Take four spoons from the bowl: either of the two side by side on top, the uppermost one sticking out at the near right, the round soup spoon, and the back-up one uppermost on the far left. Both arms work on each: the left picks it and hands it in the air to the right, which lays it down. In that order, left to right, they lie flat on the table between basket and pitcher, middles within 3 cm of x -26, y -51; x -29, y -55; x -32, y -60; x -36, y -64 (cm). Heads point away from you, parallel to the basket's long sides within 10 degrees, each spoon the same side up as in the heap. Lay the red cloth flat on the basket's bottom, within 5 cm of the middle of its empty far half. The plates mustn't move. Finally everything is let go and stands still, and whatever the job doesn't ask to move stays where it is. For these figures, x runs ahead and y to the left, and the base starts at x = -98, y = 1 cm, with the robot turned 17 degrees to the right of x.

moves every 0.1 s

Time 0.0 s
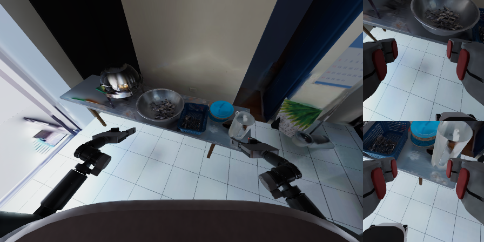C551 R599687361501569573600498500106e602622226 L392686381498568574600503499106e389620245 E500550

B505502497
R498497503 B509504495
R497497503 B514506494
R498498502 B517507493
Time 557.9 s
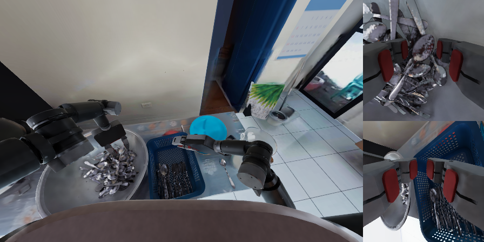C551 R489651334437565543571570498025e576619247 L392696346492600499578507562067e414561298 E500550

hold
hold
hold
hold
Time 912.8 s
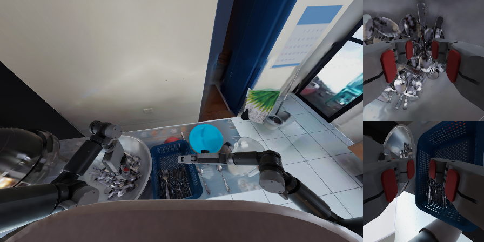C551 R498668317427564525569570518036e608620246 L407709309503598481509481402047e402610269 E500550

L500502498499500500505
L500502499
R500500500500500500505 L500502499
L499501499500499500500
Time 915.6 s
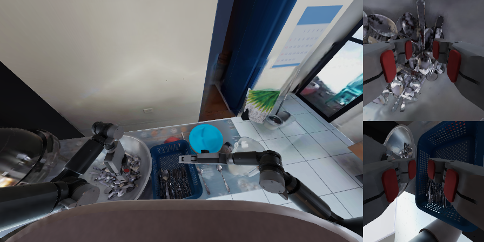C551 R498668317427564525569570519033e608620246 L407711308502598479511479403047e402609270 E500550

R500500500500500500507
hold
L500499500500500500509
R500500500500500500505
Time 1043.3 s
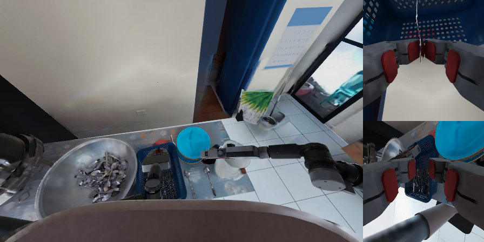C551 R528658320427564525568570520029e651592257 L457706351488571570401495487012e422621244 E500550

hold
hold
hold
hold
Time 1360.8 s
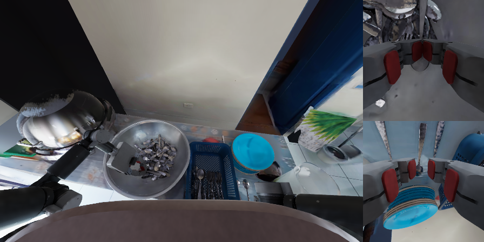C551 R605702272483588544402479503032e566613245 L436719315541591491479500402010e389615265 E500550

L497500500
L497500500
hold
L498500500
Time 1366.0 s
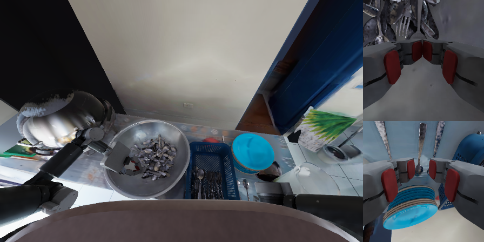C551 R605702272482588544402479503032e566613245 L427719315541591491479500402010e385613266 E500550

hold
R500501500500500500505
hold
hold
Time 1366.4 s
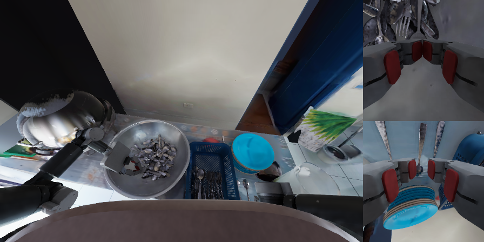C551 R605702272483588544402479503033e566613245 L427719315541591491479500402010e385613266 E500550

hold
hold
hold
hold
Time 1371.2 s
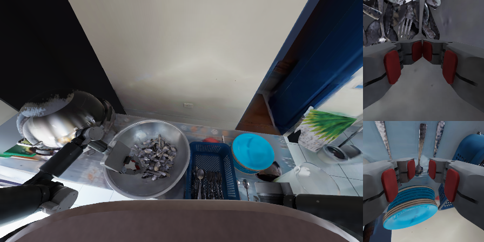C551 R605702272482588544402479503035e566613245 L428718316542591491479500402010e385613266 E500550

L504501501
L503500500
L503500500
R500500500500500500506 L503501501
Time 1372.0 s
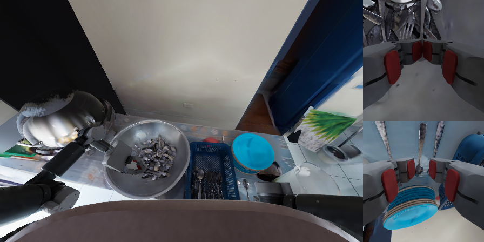C551 R605702272482588544402479503035e566613245 L430718316542591491479500402010e386613267 E500550

L502500500
R500501499500500500507 L502500500
L502501501
L503501501
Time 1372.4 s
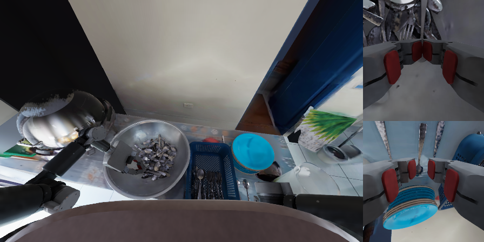C551 R605702272482588544402479503032e566613245 L431718316542591491479500402010e387613267 E500550

L503500500
L502500500
L502501500
hold
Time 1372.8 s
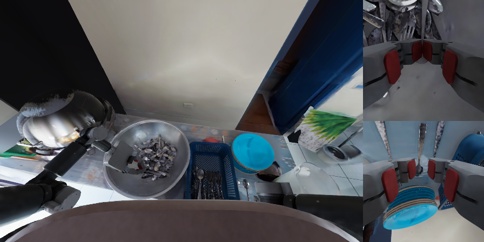C551 R605702272482588544402479503034e566613245 L432718316542591491479500402010e387613267 E500550

R500500500500500500505
hold
hold
R500500500500501500508
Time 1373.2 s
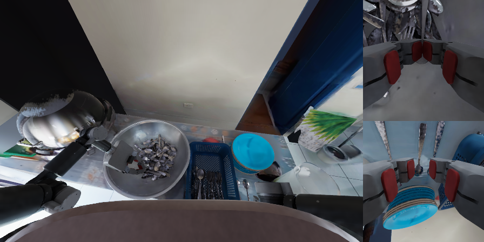C551 R605702272482588544402479503036e566613245 L432718316542591491479500402010e387613267 E500550

hold
hold
L500501500
L500502500
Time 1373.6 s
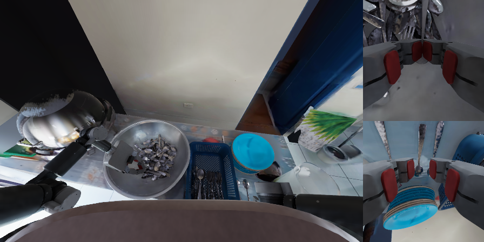C551 R605702271483588544402479503034e565613245 L432718316542591491479500402010e387613267 E500550

L500502500
L500502500
L499503500
L500503500
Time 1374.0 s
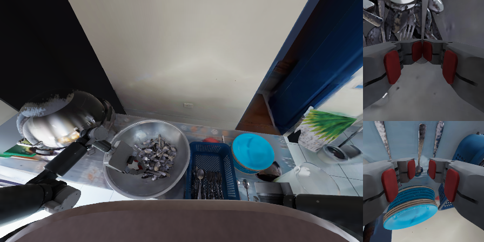C551 R605702271483588544402479503032e565613245 L432719316541591491479500402010e388613267 E500550

L500502500
R500501500500500500506 L500502500
L500502500
L500502500
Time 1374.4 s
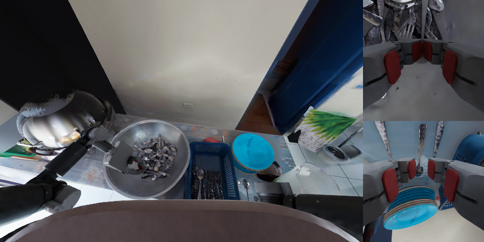C551 R605702271483588544402479503033e565613245 L432720316541591491479500402010e388613267 E500550

R500500500500500500506 L500503500
L500503500
L500502500
R500501500500500500505 L500500500
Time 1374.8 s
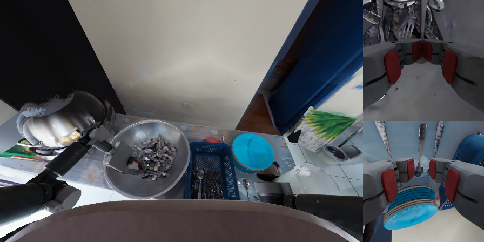C551 R605702271483588544402479503036e565613245 L432721316541591491479500402010e388613267 E500550

hold
hold
hold
hold
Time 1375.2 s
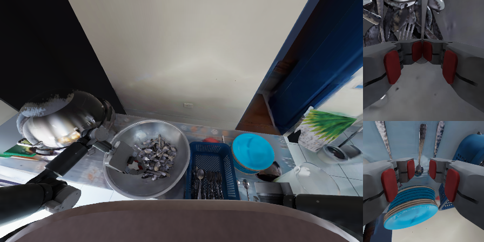C551 R605702271483588544402479504036e565613245 L432720316541591491479500402010e388613267 E500550

hold
hold
hold
hold
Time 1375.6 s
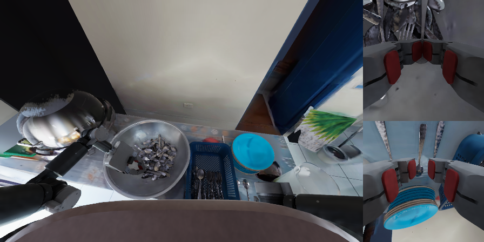C551 R605702271483588544402479504031e565613245 L432720316541591491479500402010e388613267 E500550

hold
R500500500500500500505
hold
hold
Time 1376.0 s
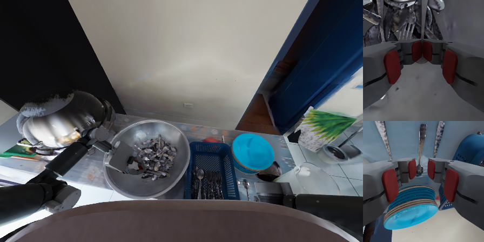C551 R605702271483588544402479504030e565613245 L432720316541591491479500402010e388613267 E500550

R500500500500500500505
hold
hold
hold
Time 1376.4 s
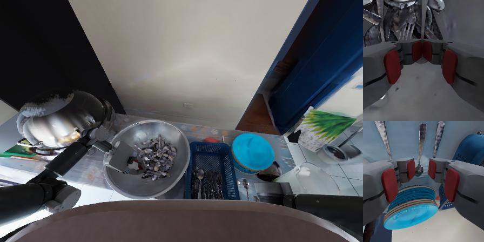C551 R605702271483588544402479504035e565613245 L432720316541591491479500402010e388613267 E500550

hold
hold
hold
R500501500500500500507
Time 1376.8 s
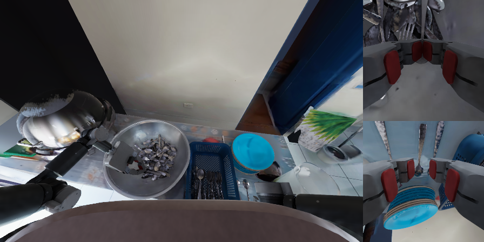C551 R605702271483588544402479503036e565613245 L432720316541591491479500402010e388613267 E500550

hold
hold
R500500500500500500505
hold
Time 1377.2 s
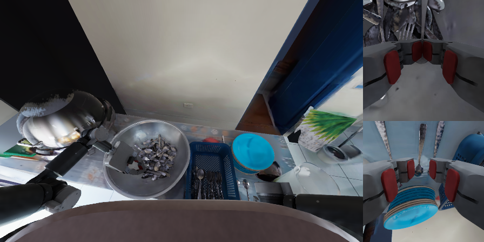C551 R605702271483588544402479504033e565613245 L432720316541591491479500402010e388613267 E500550

hold
hold
hold
hold
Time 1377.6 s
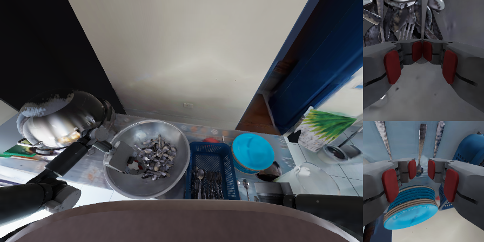C551 R605702271483588544402479504030e565613245 L432720316541591491479500402010e388613267 E500550

hold
hold
hold
hold
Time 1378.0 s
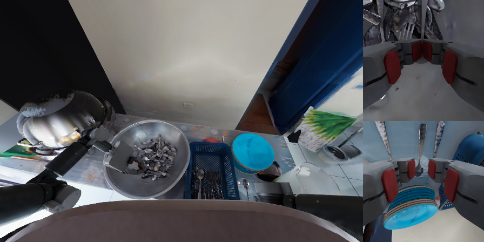C551 R605702271483588544402479504033e565613245 L432720316541591491479500402010e388613267 E500550

hold
hold
hold
R500500500500500500505
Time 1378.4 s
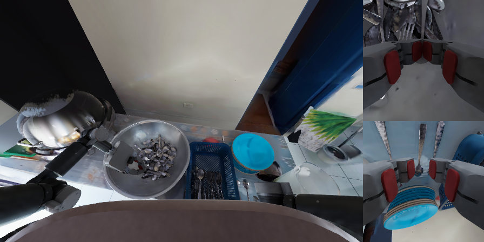C551 R605702271483588544402479503036e565613245 L432720316541591491479500402010e388613267 E500550

hold
hold
hold
hold
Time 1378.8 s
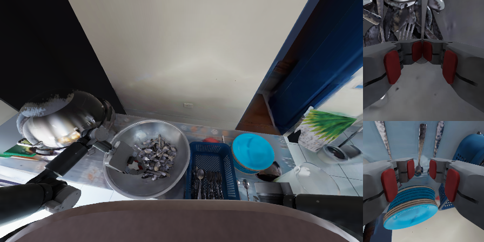C551 R605702271483588544402479503037e565613245 L432720316541591491479500402010e388613267 E500550

L499501500
L498501500
L497500500
L497500500
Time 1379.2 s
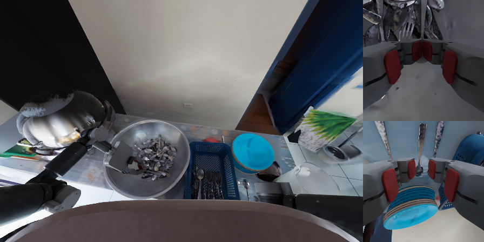C551 R605702271483588544402479503031e565613245 L431720316541591491479500402010e387613267 E500550

L498501500
R500501500500500500505 L498501500
L497500500
L497500500
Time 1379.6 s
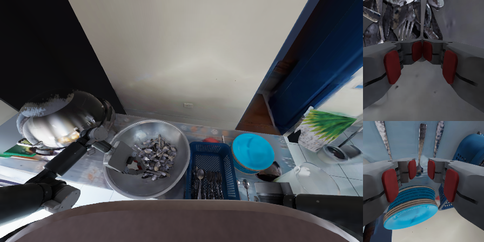C551 R605702271483588544402479503033e565613245 L430721316541591491479500402010e387613268 E500550

R500500500500500500505 L497501500
L498501500
L498500500
R500501500500500500505 L497500500
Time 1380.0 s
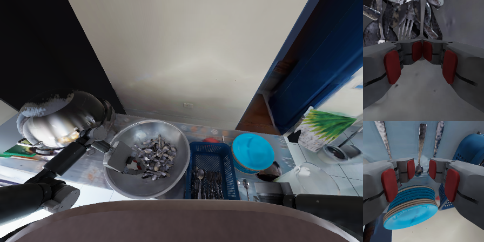C551 R605702271483588544402479503036e565613245 L430720316541591491479500402010e387613268 E500550

L497501501
L497501501
L498500500
L498500500
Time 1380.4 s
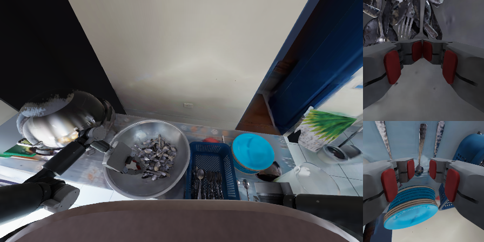C551 R605702271483588544402479504035e565613245 L429721316541591491479500402010e386612268 E500550

L497500500
L497501500
R500500500500500500508 L497501500
L497500501
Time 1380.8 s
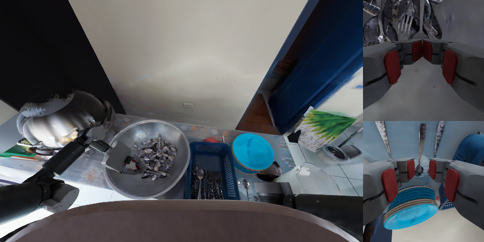C551 R605702271483588544402479504035e565613245 L428721316541591491479500402010e386612268 E500550

hold
R500500500500500500505 L499500500
R500500499 L498500500
L497501500
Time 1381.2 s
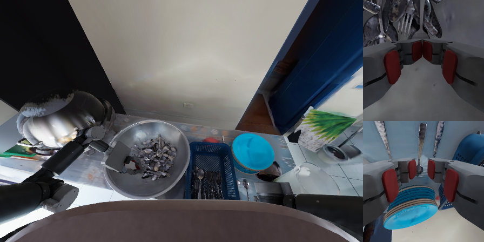C551 R605702272483588544402479503032e565613245 L427720317541591491479500402010e385612268 E500550

L497501500
L497500500
L498500500
L498500500
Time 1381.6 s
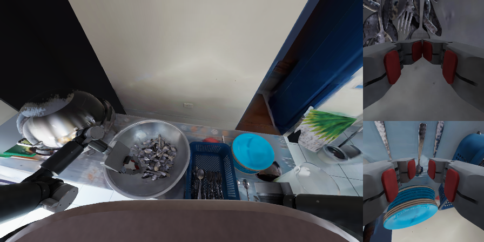C551 R605702272483588544402479503032e565613245 L426720317541591491479500402010e385612268 E500550

R500501500500500500505 L498501500
L497501501
L497500501
R500500500499500500506 L497500500
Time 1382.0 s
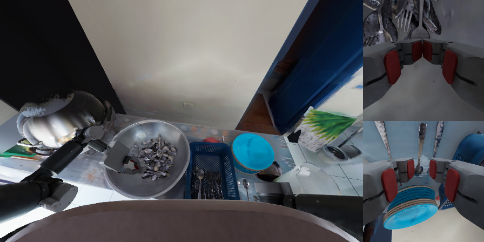C551 R605702271483588544402479504036e565613245 L425720317541591491479500402010e384611268 E500550

hold
L498500500
R500501500500500500506 L497500501
L497501500
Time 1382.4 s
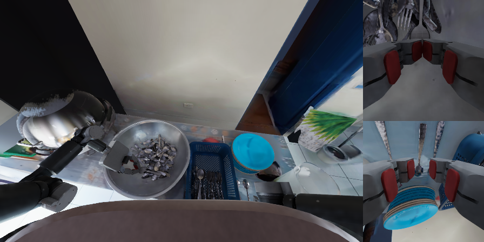C551 R605702272483588544402479504033e565613245 L424720317541591491479500402010e384611269 E500550

L497501500
L497500500
hold
L498500500
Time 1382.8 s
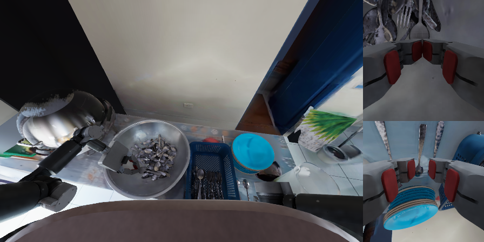C551 R605702271483588544402479504034e565613245 L423720317541591491479500402010e384611269 E500550

L498501500
R500500500500500500507 L497501501
L497500501
L497500500
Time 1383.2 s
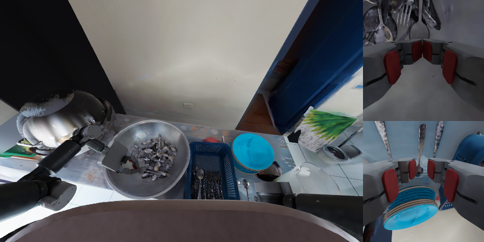C551 R605702271483588544402479504029e565613245 L422720317541591491479500402010e383610269 E500550

R500500500500500500506
L498500500
L498500500
L497500501
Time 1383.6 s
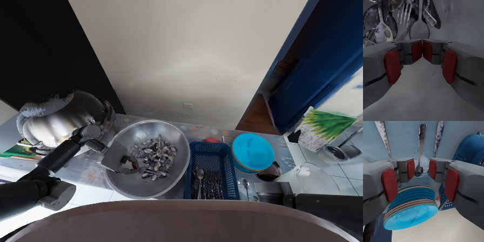C551 R605702271483588544402479504035e565613245 L421720317541591491479500402010e383610269 E500550

L497501500
L497501500
hold
L498500501
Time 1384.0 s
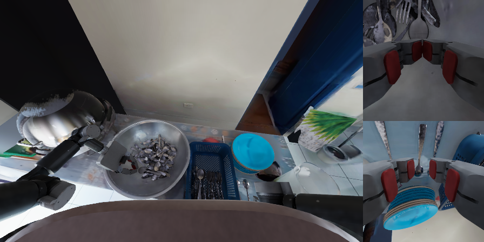C551 R605702271483588544402479504033e565613245 L420720317541591491479500402010e382610269 E500550

L498500501
L497500500
L497500500
L497500500
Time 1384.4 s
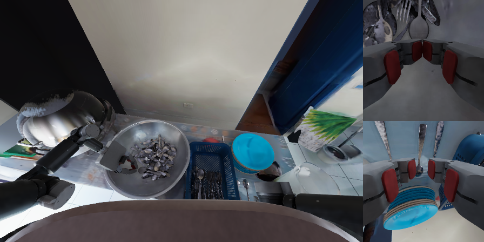C551 R605702271483588544402479504032e565613245 L420720317541591491479500402010e382610269 E500550

hold
L498501500
L497501500
L497500501
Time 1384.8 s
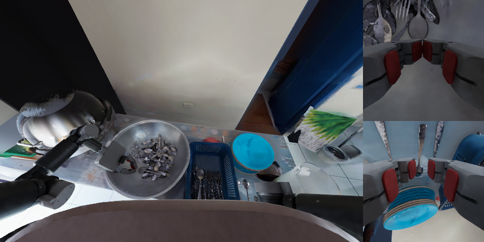C551 R605702271483588544402479504030e565613245 L419720317541591491479500402010e382609269 E500550

R500501500500500500505 L497500500
L498500500
L498501500
L498501500
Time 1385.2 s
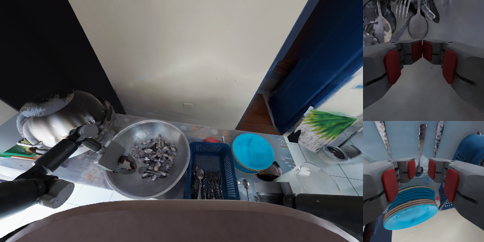C551 R605702271483588544402479504034e565613245 L418720317541591491479500402010e381609270 E500550

L497500500
L497500501
L497500501
R501500500500500500505 L498500500
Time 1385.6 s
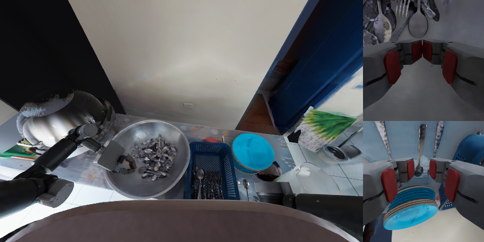C551 R605702271483588544402479504036e565613245 L417720317541591491479500402010e381609270 E500550

hold
hold
hold
hold
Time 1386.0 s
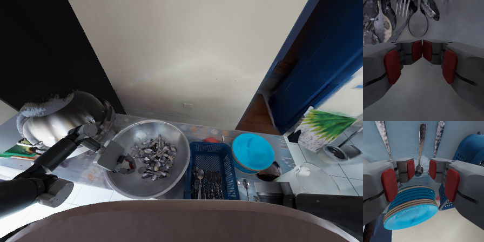C551 R605702271483588544402479503036e565613245 L417720317541591491479500402010e381609270 E500550

hold
hold
hold
hold
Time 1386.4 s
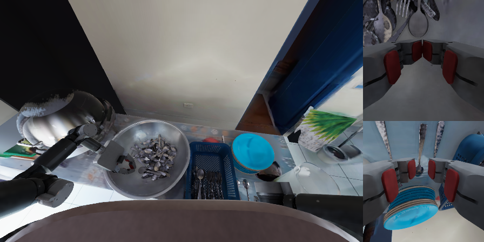C551 R605702271483588544402479504032e565613245 L416720317541591491479500402010e381609270 E500550

hold
R500500500500500500506
hold
hold
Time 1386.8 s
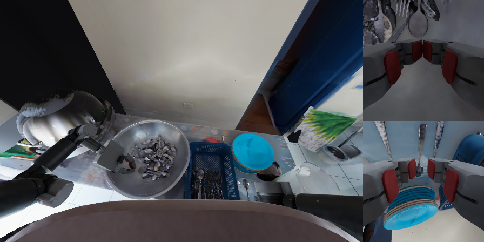C551 R605702271483588544402479504033e565613245 L416720317541591491479500402010e381609270 E500550

R500501500500500500507
hold
hold
R499500500500500500506
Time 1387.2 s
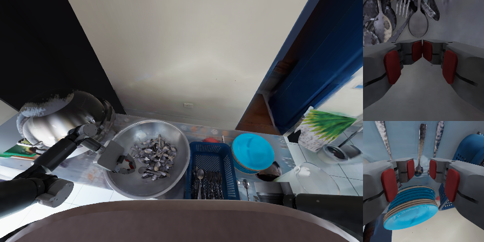C551 R605702271483588544402479504036e565613245 L416720317541591491479500402010e381609270 E500550

hold
hold
R500501500500500500505
hold
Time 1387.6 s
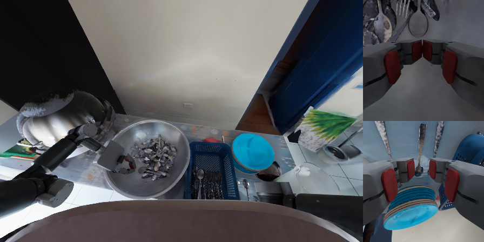C551 R605702271483588544402479504032e565613245 L416720317541591491479500402010e381609270 E500550

hold
hold
hold
hold
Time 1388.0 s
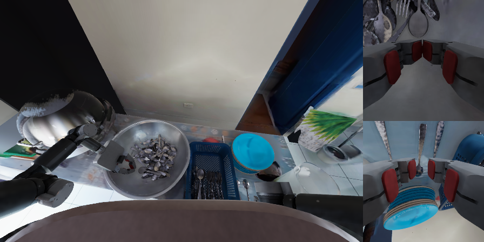C551 R605702271483588544402479504030e565613245 L416720317541591491479500402010e381609270 E500550

hold
R500500500500500500505
hold
hold
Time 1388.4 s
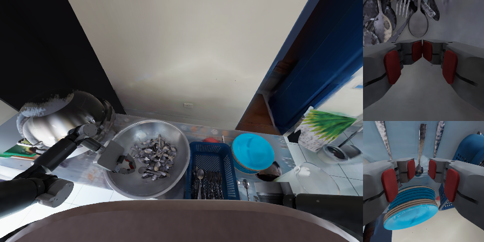C551 R605702271483588544402479504035e565613245 L416720317541591491479500402010e381609270 E500550

hold
hold
hold
hold
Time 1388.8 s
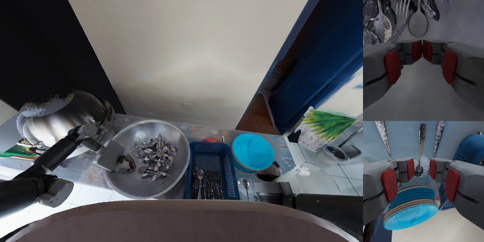C551 R605702271483588544402479504037e565613245 L416720317541591491479500402010e381609270 E500550

hold
hold
R500500500500500500505
hold
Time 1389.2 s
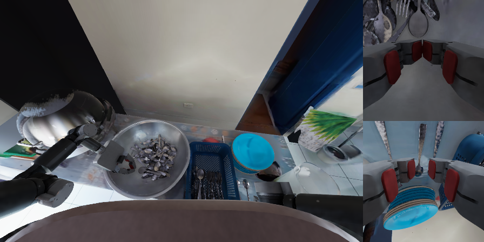C551 R605702271483588544402479504032e565613245 L416720317541591491479500402010e381609270 E500550

hold
hold
hold
hold
